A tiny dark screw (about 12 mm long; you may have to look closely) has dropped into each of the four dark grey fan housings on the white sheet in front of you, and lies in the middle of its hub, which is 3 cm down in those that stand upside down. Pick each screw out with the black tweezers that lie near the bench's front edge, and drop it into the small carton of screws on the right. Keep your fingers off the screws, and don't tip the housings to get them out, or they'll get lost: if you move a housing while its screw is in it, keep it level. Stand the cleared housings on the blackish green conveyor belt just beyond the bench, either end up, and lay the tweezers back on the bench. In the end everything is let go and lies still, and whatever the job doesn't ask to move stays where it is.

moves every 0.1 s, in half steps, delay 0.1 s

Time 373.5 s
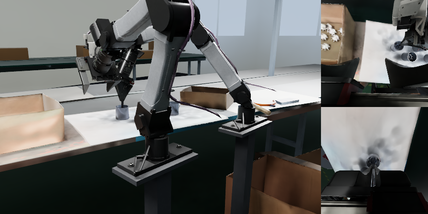C514 R459562533460589480455500589007 L442544499455560566583500556084

R502382500509500527500
R504378499509500527500
R504388499509500525500
R508416501507500519500
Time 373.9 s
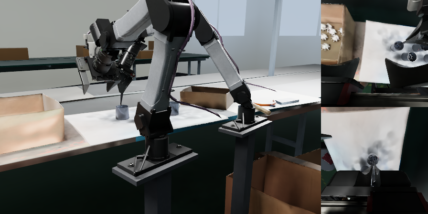C514 R459551533452586482455494589007 L442544499455561566583500556084

R511434502505500515500
R520448509504500511500
R525452516506500511500
R526452518506500511500
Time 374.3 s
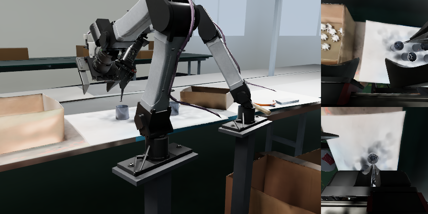C514 R460549532451585482455493589007 L442544499455561566583500556084

R524450520506500513500
R521450525506500513500
R522452522504500513500
R520452521504500513500
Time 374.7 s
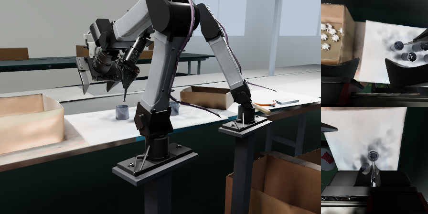C514 R463549534451586483455493589007 L442544499455561566583500556084

R519452517504500511500
R515452514504500511500
R514452512504498511500
R512452510504498511500
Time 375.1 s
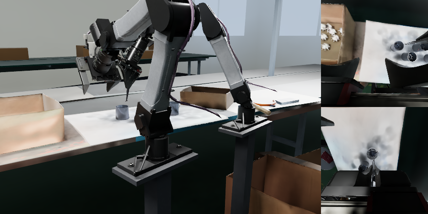C514 R465549536451586483456492589007 L442544499455561566583500556084

R510452510504500511500
R510452508504500511500
R509452506504500511500
R509452506504500511500
R509452506504500511500
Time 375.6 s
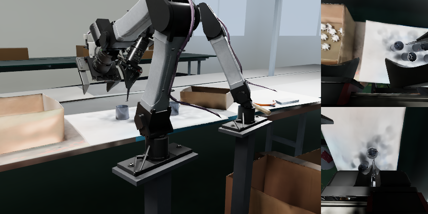C514 R466549536451586484456492589007 L442544499455561566583500556084

R505456507502500512500
R503474506501500508500
R502494502
R500506498
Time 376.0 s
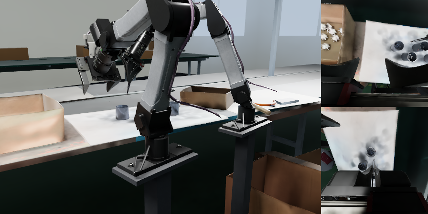C514 R467543537446583485456488589007 L442544499455561566583500556084

R500506498
hold
hold
hold
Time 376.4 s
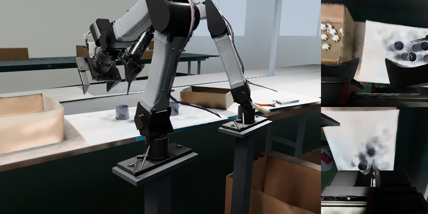C514 R467543537446583485456488589007 L442544499455561566583500556084

hold
R503502504498500498500 L502500502
R507502505495500497500
R531500523493504495500 L506500513500496500500
R549498538491506496500 L512500522502492500500
R564492550493508497500 L514500530502488500500
R570480548494508499500 L512496532502486500500
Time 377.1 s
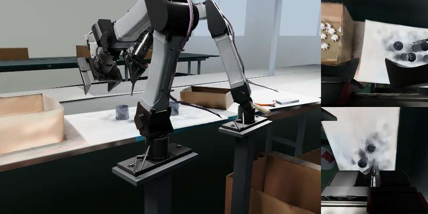C514 R472544541449584483459493591007 L444545501455561565582500557084

R567472543496506501500 L508492533502484502500
R565472543496506501500 L506492533504482501500
R567476543496506501500 L508494533504482501500
R567478545496506501500 L508494531504482501500
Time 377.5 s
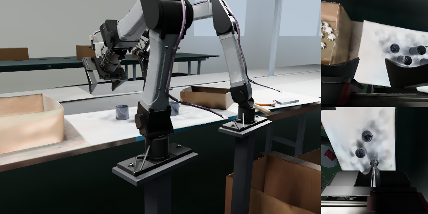C514 R484541550448584484465496594007 L446545506452562562579500561084

R567480545494506501500 L508494533505482503500
R567482545494504501500 L506492533505482503500
R565484543496504501500 L508494533503482504500
R565488543498504502500 L508494533505480503500
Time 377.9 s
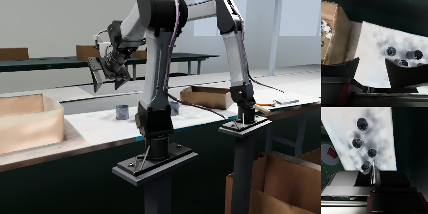C514 R496539559449584484471500596007 L449545511448561560575500566084

R563488546501504504500 L510494531502480502500
R565490543500504502500 L507496529502482502500
R565494543500504502500 L507496529502482502500
R567496543502504502500 L511500528502482502500
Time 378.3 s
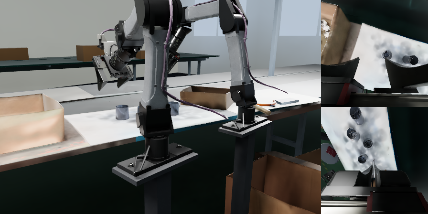C514 R508538569447584487477501597007 L451544517443560556570499572084

R565494543502504502500 L511500528502482502500
R567494543502504502500 L511500527500482502500
R565494545502504502500 L511498527500482502500
R561492548503504504500 L511498528502482502500
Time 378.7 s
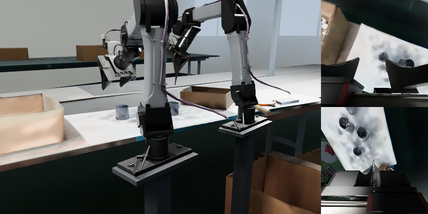C514 R519538575447584489482501598007 L453544522440560553566499575084

R560492550503504504500 L511498528502482502500
R559490557503504504500 L511500528502482502500
R555494559502504502500 L513500528503482504500
R556502561502504502500 L511502527503484504500
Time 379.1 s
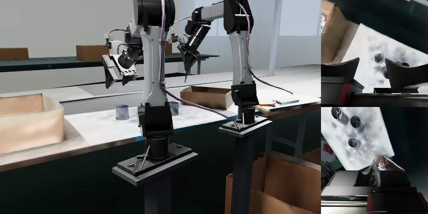C514 R531536583446584493488501599007 L455544527437560549560499580084

R557506559500504502500 L510506525501484504500
R559504557500504502500 L508506523500484502500
R559506558500504502500 L510520521500486502500
R555510557500504500500 L507530517503488504500
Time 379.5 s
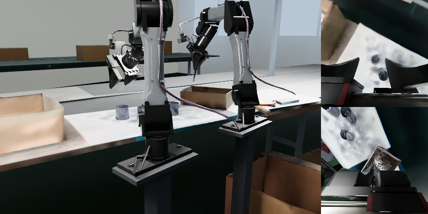C514 R542536591446584496493500600007 L457545531434560545556499583084

R544514551 L506534511501490504500
R531524539500500500500 L503540508501492504500
R524530530 L502544502500494502500
R520534523498500500500 L503550495
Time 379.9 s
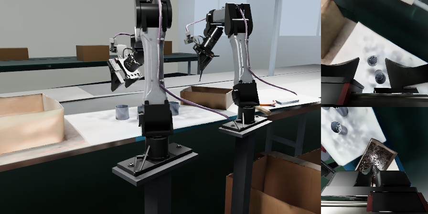C514 R550538598446584498496499600007 L458548535432558544553497585084

R516536522 L506556487492496501500
R510532512494500501500 L505552485490498502500
R505536505492500501500 L505546485490498502500
R503538504492500501500 L505542485492498503500
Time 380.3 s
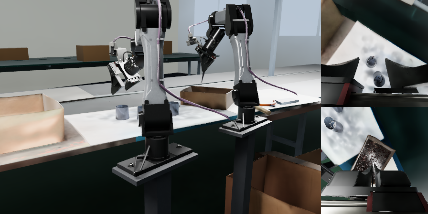C514 R553540601445584501496497600007 L458551536432558544552496586084

R503540504492500501500 L505544485492498503500
R503538504492500501500 L507546482490498502500
R502536502492500501500 L507546482490498502500
R500534500492500499500 L507542482492498501500
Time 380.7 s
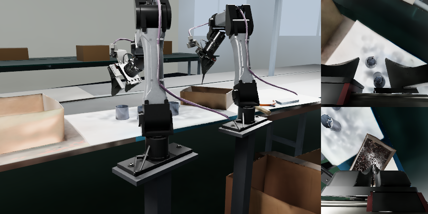C514 R553543601445584501497497600007 L458553536431558544551496586084

R500530500492500499500 L505540483492500501500
R500526500492500499500 L505536483492500501500
R500524500492500499500 L505534483492500501500
R500524500492500499500 L505534483490500502500
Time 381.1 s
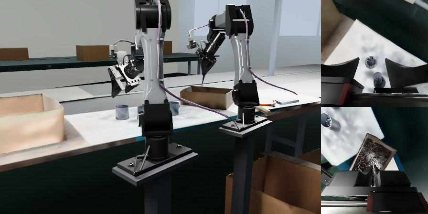C514 R553544601445584500496497600007 L458554536431557544551495586084

R500524500492500499500 L505532483490498502500
R500520500494500501500 L505532483492498501500
R500510500 L506526487492500501500
L503514491
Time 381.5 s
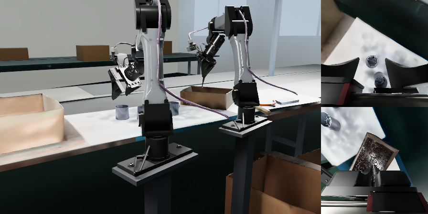C514 R553547601445584498496500600007 L458557534431559543551498586084

L502504498
hold
hold
hold
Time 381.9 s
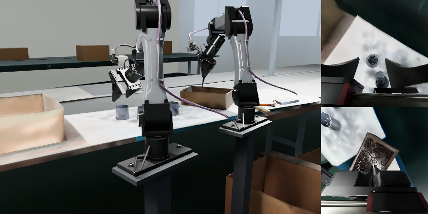C514 R553547601445583498496500600007 L458558534431559542551499586084

hold
R500500500500500500506 L502502500
R500500500500500500506 L504504499
L506516499500496498500
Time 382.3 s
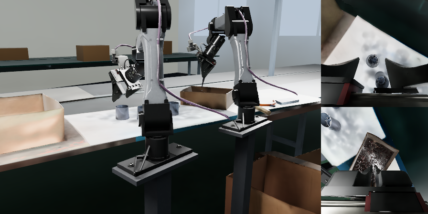C514 R553547601445583498496500600013 L459558533431559542551499586084

L508526499499494496500
L508540499497492494500
L506542497497492492500
L504534497499492494500
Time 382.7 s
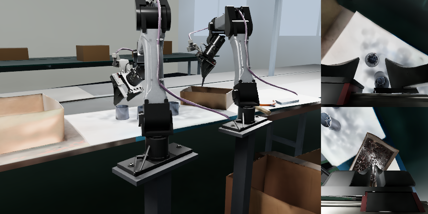C514 R553547601445583498496500600013 L460563533431560540550500587084

L502526498499492494500
L502522498499494494500
L502522498499494496500
L502520498499494496500
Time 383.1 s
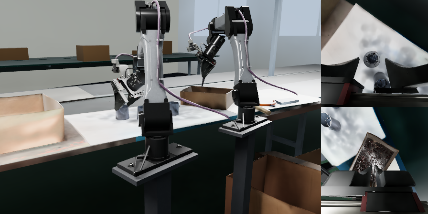C514 R553547601445583498496500600013 L460568533431562537547500588084

L502512498
L502512498
L500512500499496496500
L500514498
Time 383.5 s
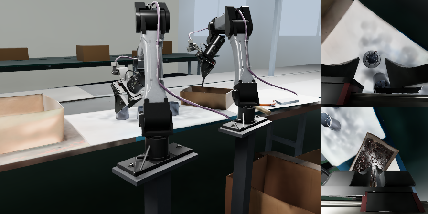C514 R553547601445583498496500600013 L460570533431563536545499589084

L500512500
L500506500
hold
hold
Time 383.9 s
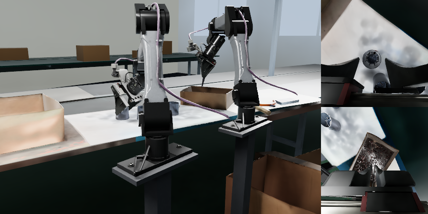C514 R553547601445583498496500600013 L460572533431564534544499590084

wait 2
R500498500 L500500500500498498460
R500496500 L500500500500500498460
R500482500 L500498500500500498477
R500470500 L500498502500500500491
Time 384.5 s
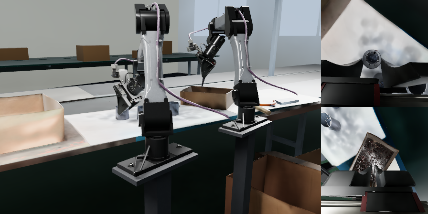C514 R553547601445583497496501600013 L461572533431564534544499590053

R499454504 L500498502500500500491
R499442508 L500498502500500500492
R497448507506500499500 L498494502
R495458505 L498492502
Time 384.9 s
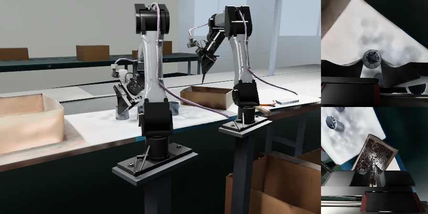C514 R553540601445583497496501600013 L461572533431564534544499590053

R482474489504496499500 L499474504503504504490
R469482475504494497500 L499458506503508506490
R453484454501492496500 L497438507505510507490
R437482434503488495500 L495418507508514511490
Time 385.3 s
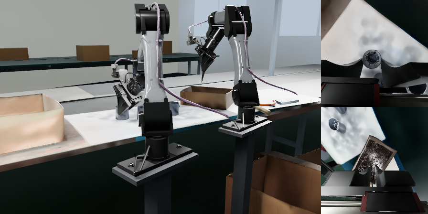C514 R551540599445583495495502600013 L461572532431565534544501590053

R449472442507492495500 L496414511510512510490
R453468441507494495500 L494418511510512510490
R453474439505494493500 L492428510510510508490
R455480439505494493500 L492432510510510508490
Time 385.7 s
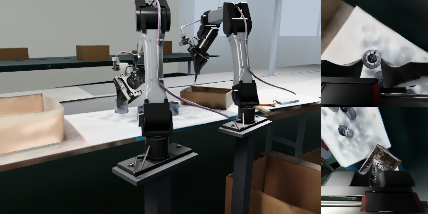C514 R540539590447584491486502599013 L460564533431562538549501587053

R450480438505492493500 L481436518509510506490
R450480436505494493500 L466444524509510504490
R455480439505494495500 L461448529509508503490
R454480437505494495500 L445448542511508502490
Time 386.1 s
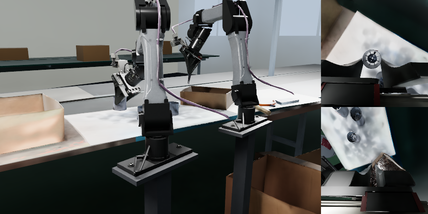C514 R532540582449585487480502598013 L457562533431561539551503586053

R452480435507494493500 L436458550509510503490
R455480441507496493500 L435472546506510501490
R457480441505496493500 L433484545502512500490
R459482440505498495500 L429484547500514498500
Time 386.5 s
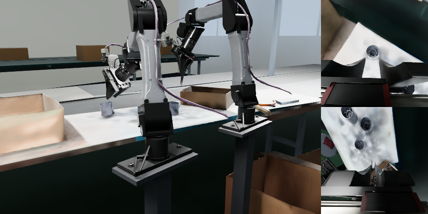C514 R523539572451586484473502596013 L447558538431560541552500586043

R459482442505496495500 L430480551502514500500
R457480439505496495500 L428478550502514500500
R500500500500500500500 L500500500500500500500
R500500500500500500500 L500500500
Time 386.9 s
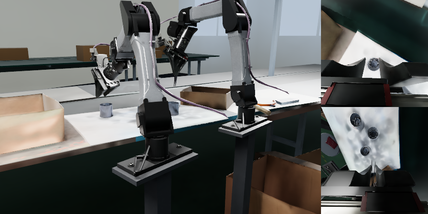C514 R515539564454587481467503595013 L436557543433561543553500584043

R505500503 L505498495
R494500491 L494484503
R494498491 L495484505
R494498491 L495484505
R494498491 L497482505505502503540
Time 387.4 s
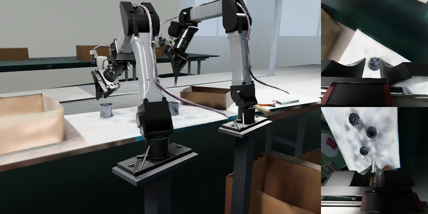C514 R516539565453587482469503595013 L437559543434562541554501584043

R497498492 L497482505505504503540
R499498496 L501482506505512505525
L505480505507522505500
L514486498503534506500
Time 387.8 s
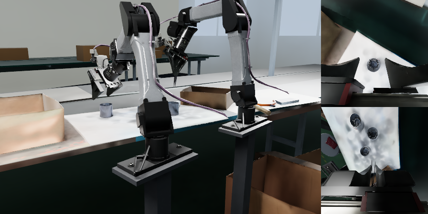C514 R515539565454587482468503595013 L437558544433560544555499584084

L519482495503544506500
L518476497503548508500
L520474496503552508500
L522478498503552506500
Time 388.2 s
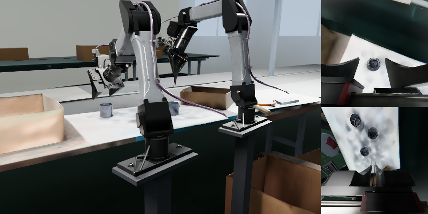C514 R515539565454587481468503595013 L438558544440557557568499573084

L524480498503550506500
L522482500503544506500
L522482500503538506500
L518482499503528504500
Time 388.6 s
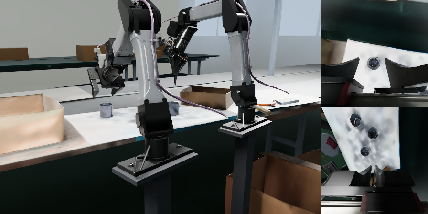C514 R515539564454587481468503595013 L439557544451555568581500558084

L514482498505520503500
L509482496505514503500
L507482495504510501500
L505482495504508501500
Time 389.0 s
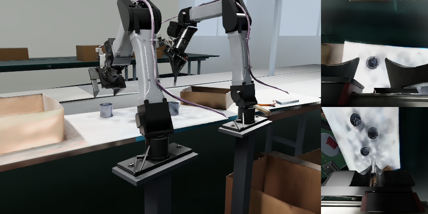C514 R515539564454587481468503595013 L441557545456555571585500552084

L503482493504506501500
L501484496504504501500
L502490498
hold
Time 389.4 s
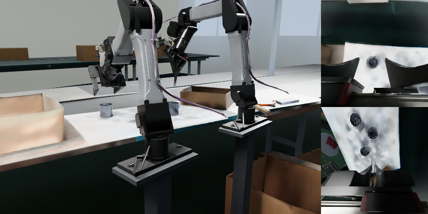C514 R516539565454587482468503595013 L441555544457553573586500550084

hold
hold
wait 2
L500502500
L502506498
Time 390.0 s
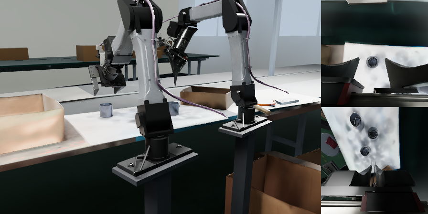C514 R516539565454587482468503595013 L441555544458553574587500550084

L505520495495500497500
L507534493491500496500
L507550493489500494500
L506566491486498492500
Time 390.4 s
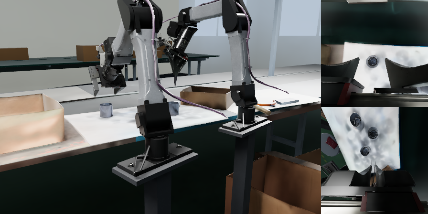C514 R516539565454587482468503595013 L442556544458553574587500550084

L506572491484498491500
L507578493484498491500
L507574493484498491500
L507570493484498491500
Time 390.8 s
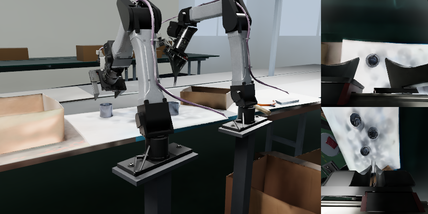C514 R516539565454587482468503595013 L442560543459556572587500550084

L505566495486498492500
L505558495488498492500
L505556495488498492500
L505554495488498492500
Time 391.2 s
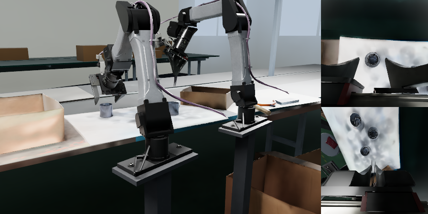C514 R516539565454587482468503595013 L442564542460559570587501550084

L505558495488498492500
L505554495488498492500
L505548495491498494500
L506544497491498494500
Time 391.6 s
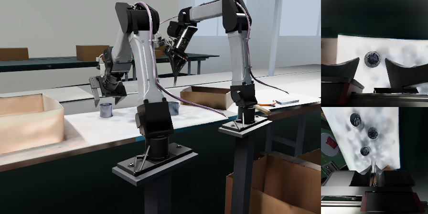C514 R516539564454587482468503595013 L442567542460561569587501550084

L505544495491498494500
L506542497491498494500
L506540497491498494500
L506540497493498493500
L506540497493498493500
L504532497493498495500
L504516499
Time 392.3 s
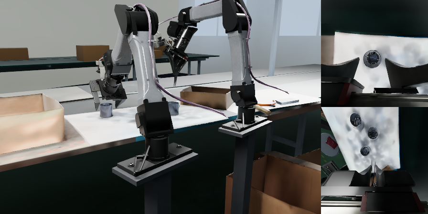C514 R516539564454587482468503595013 L443572541461564566587500550084

L502502502
L501496504
L499496504
L499496504
